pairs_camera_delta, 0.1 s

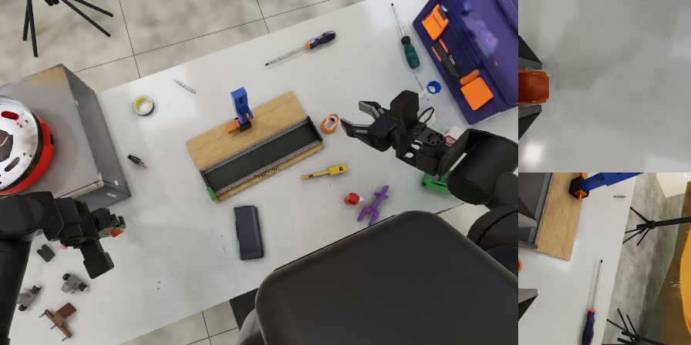R 237 -145 745, -57 -50 65, 74 -66 13, 59. L -403 154 823, 2 24 97, -87 48 -10, 34. Camera 893, 0 -19 -98

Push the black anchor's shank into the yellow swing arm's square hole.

R: position x=+0 y=+0 z=+0 grip=+1 | L: position x=+41 y=+5 z=-9 rotation rx=+0.2 ry=-1.9 rz=-12.3 grip=-34
